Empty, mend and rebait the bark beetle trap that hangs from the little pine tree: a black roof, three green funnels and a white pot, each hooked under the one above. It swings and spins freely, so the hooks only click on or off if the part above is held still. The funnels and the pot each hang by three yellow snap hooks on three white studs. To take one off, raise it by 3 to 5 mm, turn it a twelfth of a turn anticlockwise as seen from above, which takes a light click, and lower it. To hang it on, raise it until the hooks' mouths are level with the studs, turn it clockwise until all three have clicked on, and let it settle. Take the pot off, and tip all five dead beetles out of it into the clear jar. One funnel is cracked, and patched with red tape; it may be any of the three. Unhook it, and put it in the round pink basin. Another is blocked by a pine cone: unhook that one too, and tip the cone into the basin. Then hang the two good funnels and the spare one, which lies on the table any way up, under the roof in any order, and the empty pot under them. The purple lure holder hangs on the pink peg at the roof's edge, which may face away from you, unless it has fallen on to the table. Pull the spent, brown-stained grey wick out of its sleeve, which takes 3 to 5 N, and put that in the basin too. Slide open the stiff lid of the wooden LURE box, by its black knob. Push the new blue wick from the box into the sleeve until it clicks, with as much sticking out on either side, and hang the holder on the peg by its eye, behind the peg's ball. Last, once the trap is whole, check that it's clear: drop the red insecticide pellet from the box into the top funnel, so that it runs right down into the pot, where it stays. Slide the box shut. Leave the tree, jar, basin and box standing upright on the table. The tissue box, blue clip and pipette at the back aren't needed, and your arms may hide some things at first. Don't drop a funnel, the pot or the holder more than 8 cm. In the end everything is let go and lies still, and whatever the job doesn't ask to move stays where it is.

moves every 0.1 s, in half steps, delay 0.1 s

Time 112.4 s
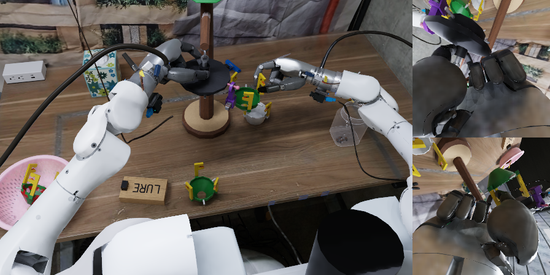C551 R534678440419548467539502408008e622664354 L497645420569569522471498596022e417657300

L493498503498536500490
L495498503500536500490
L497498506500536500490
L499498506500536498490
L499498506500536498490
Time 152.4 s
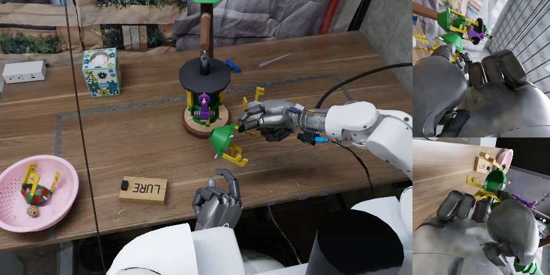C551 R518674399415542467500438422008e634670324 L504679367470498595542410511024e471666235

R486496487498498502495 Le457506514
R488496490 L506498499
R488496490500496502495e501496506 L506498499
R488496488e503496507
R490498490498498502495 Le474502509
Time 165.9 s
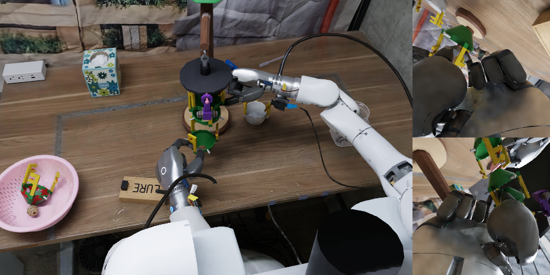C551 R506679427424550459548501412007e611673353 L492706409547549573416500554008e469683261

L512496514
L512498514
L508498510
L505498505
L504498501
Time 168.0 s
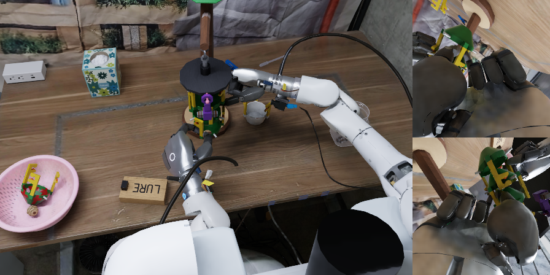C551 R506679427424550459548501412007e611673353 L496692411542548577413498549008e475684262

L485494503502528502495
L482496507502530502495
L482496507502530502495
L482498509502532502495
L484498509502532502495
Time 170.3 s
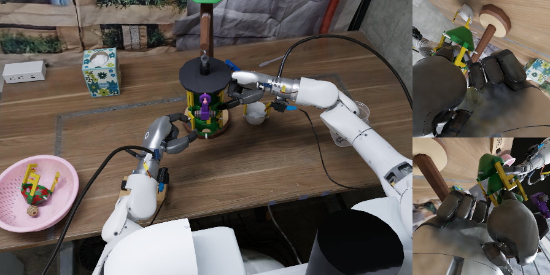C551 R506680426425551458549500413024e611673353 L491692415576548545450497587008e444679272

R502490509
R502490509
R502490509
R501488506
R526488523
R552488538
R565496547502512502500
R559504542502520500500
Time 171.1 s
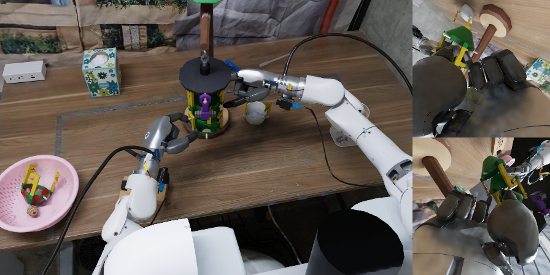C551 R512680430424550459548500412024e613672352 L491692415576548545451497587008e444679272

R552522528500530500500
R545532521500538500500
R543538512498542498500
R541536510498542498500
R541534512500540500500
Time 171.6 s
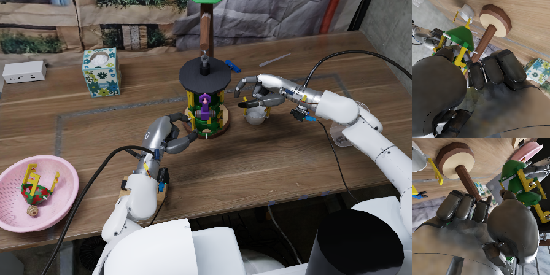C551 R523689436417552482520499402024e621675339 L491692415576548545451497587008e444679272

R539534511500540500500
R540536514500542500500
R539534511500542500500
R539536511498542500500
R539534511498542500500
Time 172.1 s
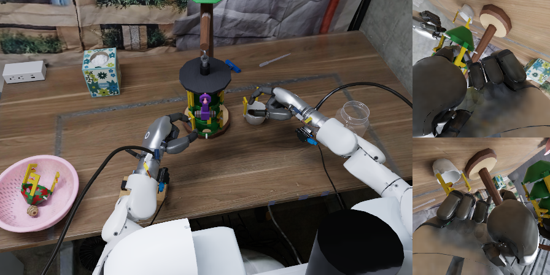C551 R533700440417555513484499401024e623679321 L491692415576548545451497587008e444679272

R538534513500542500500
R536536513500542500500
R534538512498542500500
R534538512498540500500
R534536514500540500500
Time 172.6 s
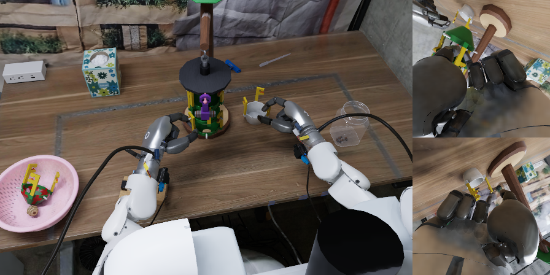C551 R543711443429557541450499414024e616684309 L491692415576548545451497587008e444679272

R536538515500542498500
R532540514498538500500
R526532511498532500500
R524522513500526500500
R514508511502516500500
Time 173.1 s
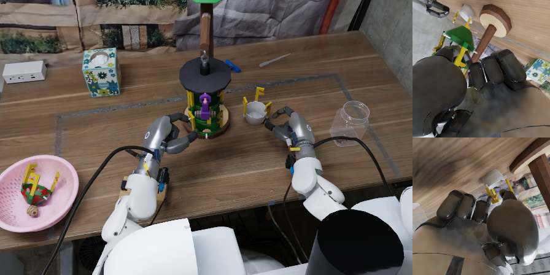C551 R551720446446559560425499433024e603688305 L491692415576548545451497587008e444679272

R512508510502514500500
R516508511502514500500
R515510509500514500500
R515506509500514500500
R513504508500512500500
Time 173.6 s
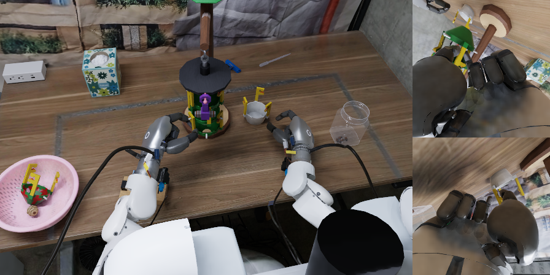C551 R553724447453559566418500442024e597690305 L491692415576548545451497587008e444679272

R513504508500512500500
R515504509502512500500
R509500508502508500500
R505498507
R505494507
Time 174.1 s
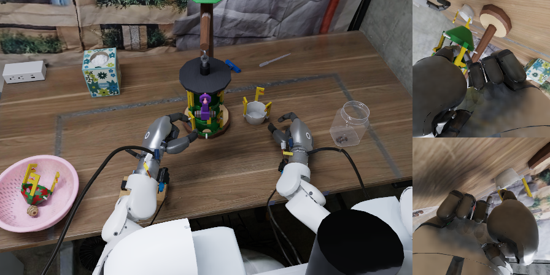C551 R555726448458559569414500448024e593690306 L491692415576548545451497587008e444679272

R505494505
R505492505
R505492505
R505492505
R505492505
R505492505
R504494503
R504498503
hold
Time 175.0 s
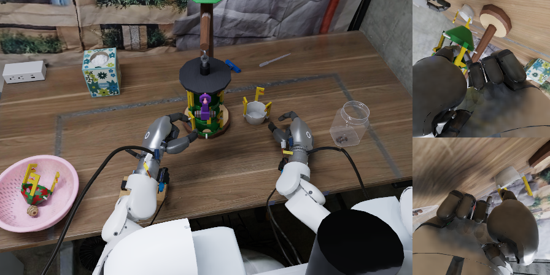C551 R555725448459559570414500449024e593690307 L491692415576548545451497587008e444679272

hold
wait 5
R493500515500498500500
R486502530500494500500
R487500524
R490500522
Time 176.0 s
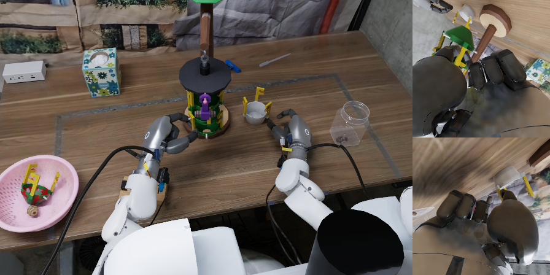C551 R554726452458559569415500448024e592690309 L491692415576548545451497587008e444679272

R488502522
R486500522500498500500
R487500518
R487502514
R488500512
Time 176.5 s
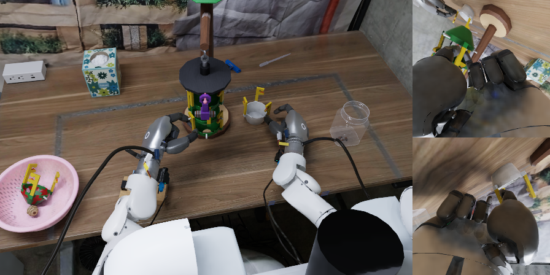C551 R552726456457559569415500447024e591690314 L491692415576548545451497587008e444679272

R488500512
R490500510
R492500509
R495500507
R495502503
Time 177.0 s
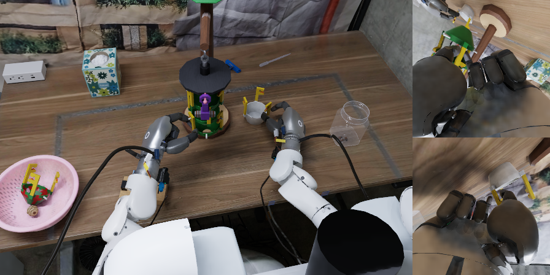C551 R551726459457559569415500447024e590690317 L491692415576548545451497587008e444679272

hold
R496500499500498500474
R498500500500498500474
R498500500500498500494
R498500498500500500494
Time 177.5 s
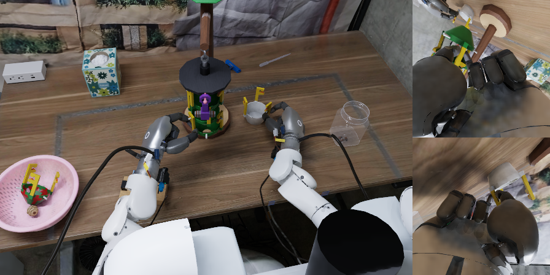C551 R550726459457559568416500446008e590690318 L491692415576548545451497587008e444679272

R500500498500500500494
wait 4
R498482500 L497500504500516500495
R496466497500496500494 L495500507500530500495
R488464490502484498494 L485498517502534502495
R483474481500472498494 L484496521501536504495
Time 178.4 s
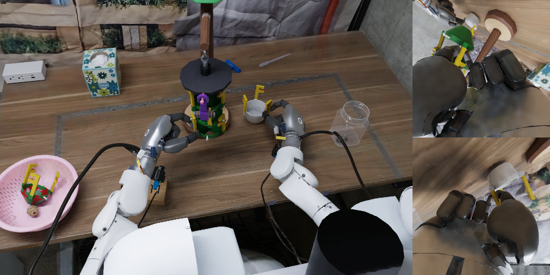C551 R549722459454559567417500444008e592690317 L492692414582547533463498593008e440678278

R480490476498466498494 L488496520501536504495
R480490476500466498494 L490496522502536502495
R482494476500466498494 L492498521502536502495
R482494474500464500494 L492498523504536503495
R482494476500464498494 L494496519504520503495
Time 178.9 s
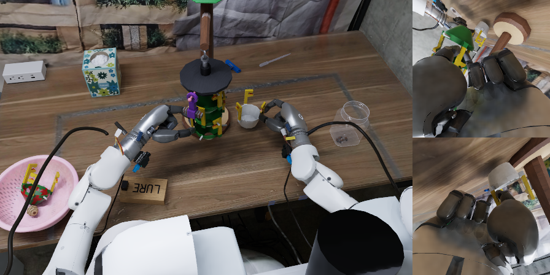C551 R543720453437560550437499422008e607687316 L490692417588547505495498600008e433675297

R484494479500466498494 L497496518
R484496479500466498494 L501498504
R484496479500466498494
R483496481500466498494
R483496481500466498494
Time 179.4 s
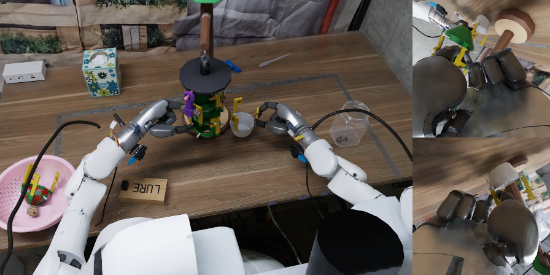C551 R538719446425560528464499407008e618682320 L489692419588548501501497600008e432674305

R481496480500466498494
R481498480498464498494
R479498480498464498494
R479496482500462498494
R473496479500462498494
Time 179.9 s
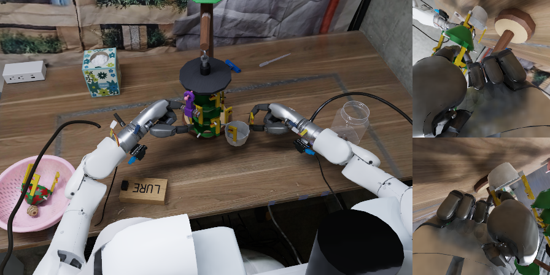C551 R532718439421561502496498400008e622678330 L489692419588548501501497600008e432674305

R471496478500462498494
R467496480500468498494
R464498483500472498494
R459498482500478500494
R458498484500484500494
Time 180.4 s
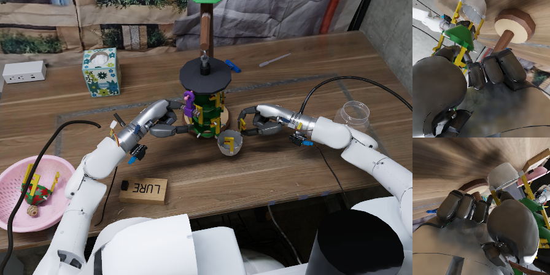C551 R524717433424562480525498403008e618675343 L489692419588548501501497600008e432674305

R456500484498490500494
R456500484
R466500488
R472500489
R475502491
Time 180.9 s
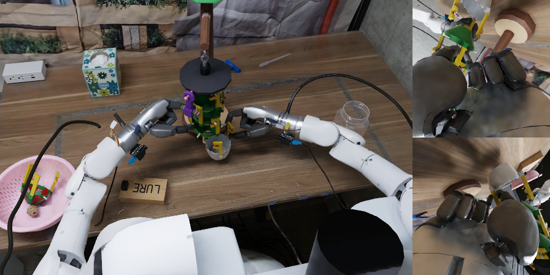C551 R515717430426562475530497405008e614675346 L489692419588548501501497600008e432674305

R475502491
R479500492
R483500493
R485502493
R483502495
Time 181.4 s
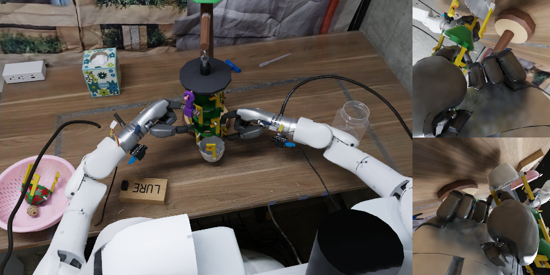C551 R511717428426562474530497405008e613676345 L489692419588548501501497600008e432674305

R483502495
R489500496
R496500497
hold
hold
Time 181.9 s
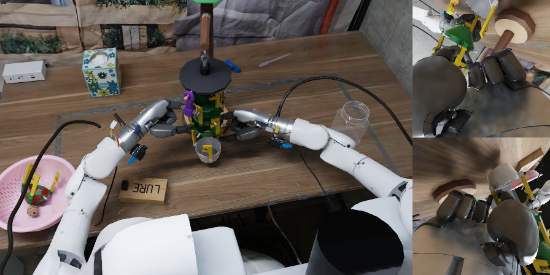C551 R508717427426562474531497405008e613677344 L489692419588548501501497600008e432674305

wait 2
R498482498498502502494
R499462494495504503494
R499448494
R498450498
R498458502
R500466502
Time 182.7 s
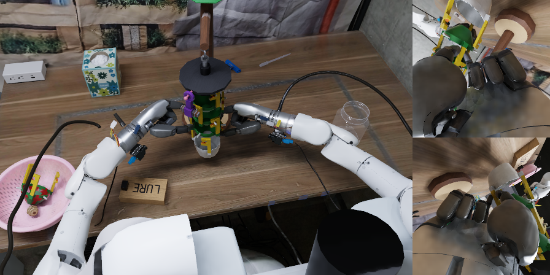C551 R508708427424560474529496404008e616677341 L489692419588548501501497600008e432674305

R502478498500508500494
R505486497500514500494
R506494489500520500494
R506496487500528500494
R507498485500532500494
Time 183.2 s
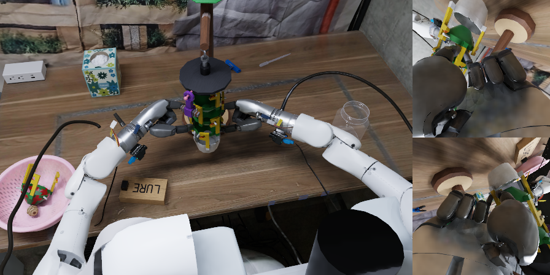C551 R508704426422560484518496402008e620678335 L489692419588548501501497600008e432674305

R507498485500530500494
R505496485500530500494
R503498484500532500494
R503500482500532500494
R501500482500530500494
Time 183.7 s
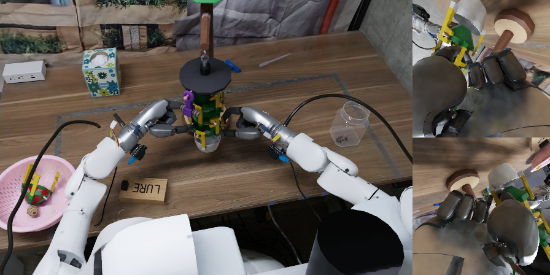C551 R510704424421561506490497401008e620681319 L489692419588548501501497600008e432674305

R499500484500530500494
R499500484500532500494
R498504489498514500494
R497506495498498502494
R500504502
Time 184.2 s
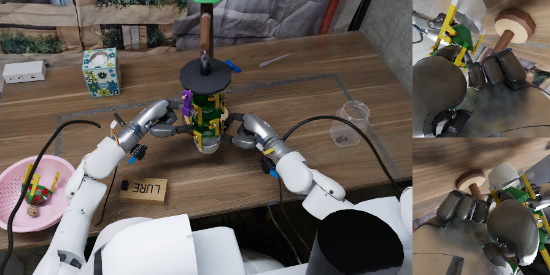C551 R510704421424562522470497405008e614685309 L489692419588548501501497600007e432674305

R502502502
hold
hold
R500502500500498500521
R500502500500498500521
R500500502500500500515
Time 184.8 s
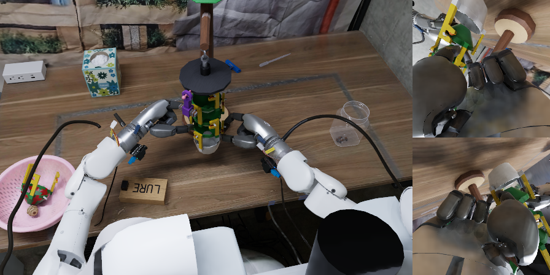C551 R510705421424561521471497404016e615685310 L489692419588548501501497600007e432674305

hold
hold
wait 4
R521502494
R545500488
R560500485
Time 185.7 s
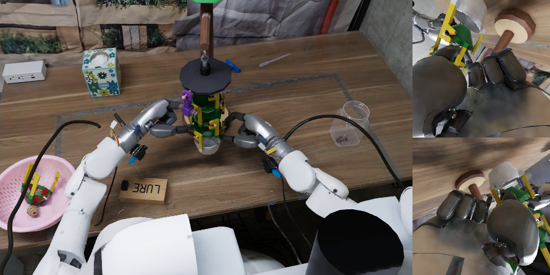C551 R512705420424561520472497404024e617684309 L489692419588548501501497600007e432674304

R560498485
R536498490 L501500496500484500496
R515500497 L503500493500468500496
L506502479498464500496
L509502473498464500496
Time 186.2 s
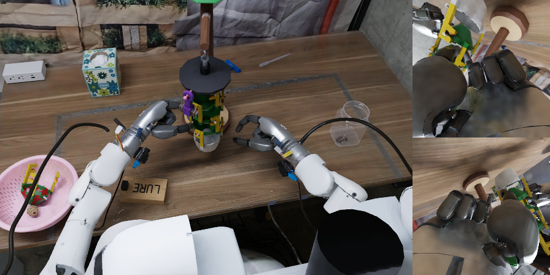C551 R521705418424561521471497404024e623680305 L489692420587548514486497599007e433675296

L509500475500464500496
L511500476500464498496
L512500480498462498496
L512500482498462498496
L514500480498462498496
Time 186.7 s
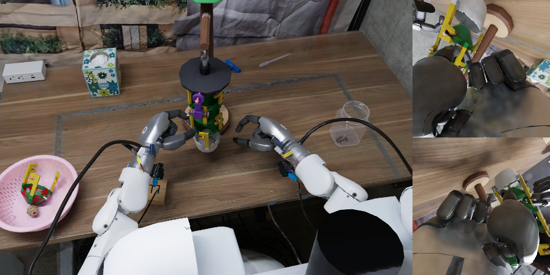C551 R521705418424561521471497404024e623680304 L490692416577549542454497589007e441678276

L518500481498464498496
L519500483498464498496
L519500485500464498496
L521500488501464496496
L523500488499464496496
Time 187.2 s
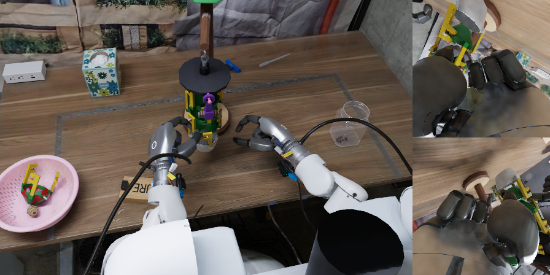C551 R521705418424561521471497404024e623680304 L491692414558549565427496568007e456682265

L520500492499478496523
L517500495499494496523
L504498499500500500515
hold
hold
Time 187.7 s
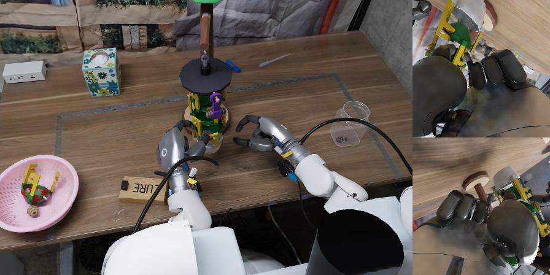C551 R521705418424561521471497404024e623680304 L494692413550548572419498558024e466684263

hold
hold
hold
hold
L482502478
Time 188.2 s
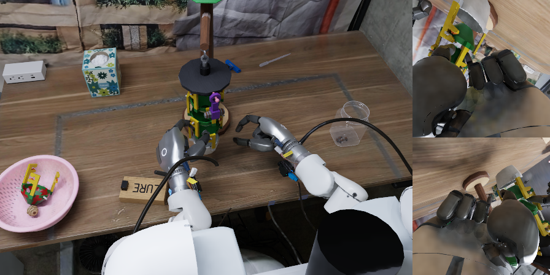C551 R521705418424561521471497404024e623680304 L494692413550548572419497558024e466683262

L463502459
R493490472501498494514 L457508459497500504500
R488482445500494490514 L465510471497502507500
R479476425498492489507 L471508478497504507500
R485486448499496494500 L480504486497504506500
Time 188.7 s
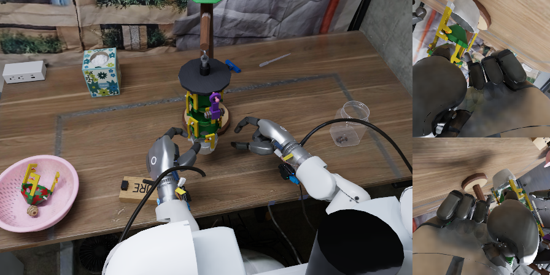C551 R520702412426565520473499404037e625679302 L488693406550550571420496560024e461679256

R483486448499496494513 L478508490494506511500
R485486440498494489513 L475512491493510517500
R477480429498492489507 L467512492492512521500
R468486431498494487512 L465514491489514524505
R458494431498492487511 L463516493489516528505
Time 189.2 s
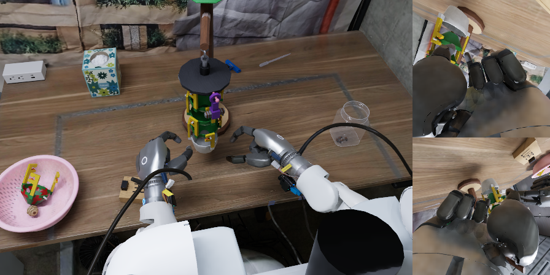C551 R516698398432571517477501403051e628676299 L483696403549561563426490567025e452675254

R463496448497494493506 L470510496492510521500
R454508463498494491510 L472510497492510521500
R442520471496494487510 L472514495489514524500
R446516474495494493506 L472510497492510521500
R446522486497494493509 L474506499495510517500
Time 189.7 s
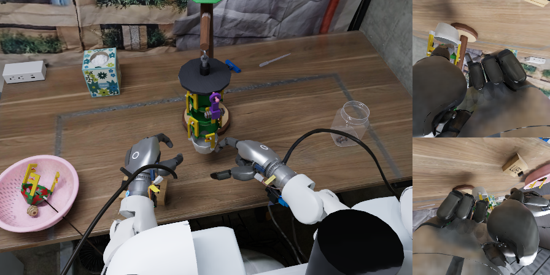C551 R506700388439578513482502402067e623680303 L476700401542575551437483576028e440669255

R442534497498496489508 L476510496492512519500
R431540497498494489500 L470514496490512521500
R429542499498494489507 L470514496490510521506
R434544504498496489507 L472514497492512521506
R434542506498496489500 L472514497492512521500
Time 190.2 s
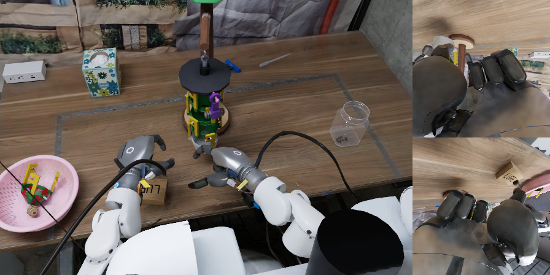C551 R492708388445583509485501401079e610686310 L471703400534585541448480583031e432663258

R455528504498498491500 L478508498495508515500
R454528506499498492506e450510515 L478508498495506515500
R446534508499496492506e442510518 L478512496493510517500
R436544506498496489500 L474514497490512521500
R458530506499498492500 L478508500494508513500
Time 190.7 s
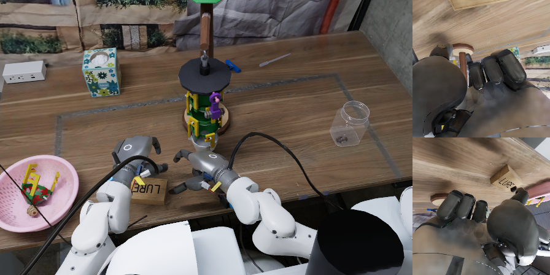C551 R479716389451587507488501401086e597690316 L467706399524591532459479589032e425658260

R456528506499498494507 L480506500495506513500
R448536509498496491507 L478510498493510517500
R435540510498496489500 L474512497492512521500
R456528506499498492500 L477506502495508515500
R481512503 L473508501492510519505
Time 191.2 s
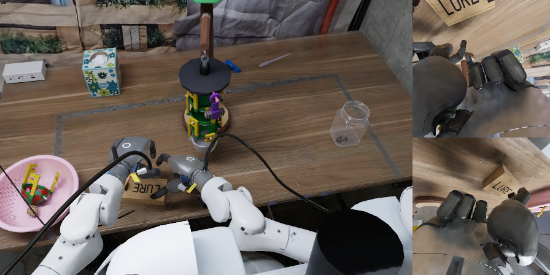C551 R466724391457590504490500400092e584690321 L462709397514596525470480593032e419652264

R498504502 L468516496489516526505
L460516499488518532505
L458518498486518532500
L460516499486518532500
L460516499488518532500
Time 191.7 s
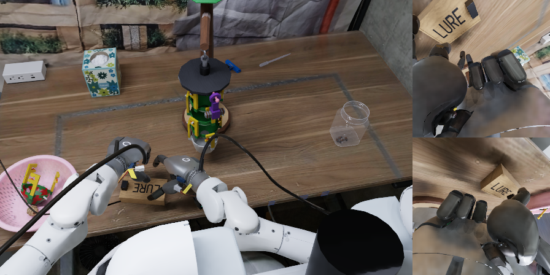C551 R465726391458591505490501400092e582690322 L455715395493599513487487598038e413644271

L466516498489518528500e491496525
L470516496489516524500e501514516
L477510502493510517500
L487502506496506509500
L487504504497506507506
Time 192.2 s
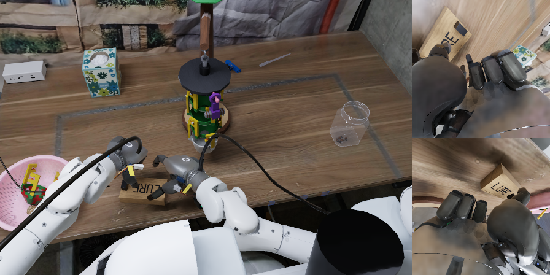C551 R465725391458591505490501400092e582690322 L448719394474596506502494600038e411642276

L486506501496506509506e508524501
L484508499496506511500e510530502
L489504502496504509500
L485502505496506511500
L489504502496506509500
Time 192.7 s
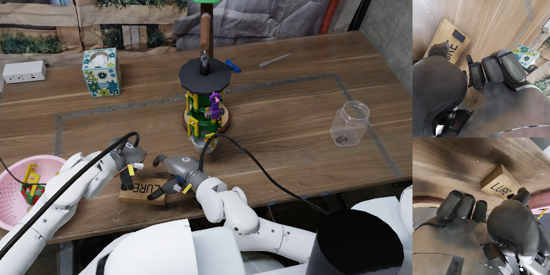C551 R465725391458591505490501400092e582690322 L445721393466594503508499600043e412645278

L493500503e506516501
Le509518496
L499498504
L495496505
L495496505
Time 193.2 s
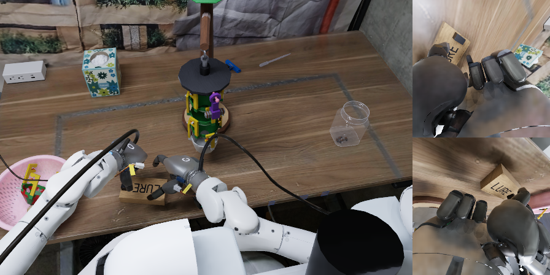C551 R465725391458591505490501400092e582690322 L445721393463593503510501599043e412646279

L497496504
L497498504
L497498504
L497498504
L497498504
L497498504
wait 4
R498516498 L491516496
R497532493498498500500 L481530492
R499530492 L484530489
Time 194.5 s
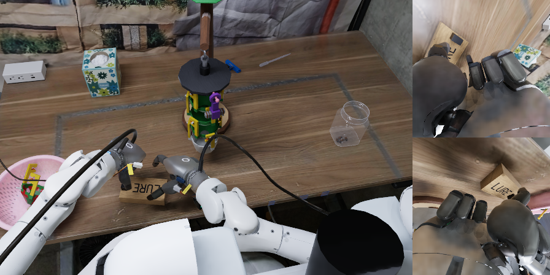C551 R464727391458591505491501400092e582690322 L443722394463593504510500599043e412646279

R500524498 L490530490e509518494
R500522500 L491530496e511522496
R501526496 L490530498
R500518498 L494518499
R500514498 L498510498
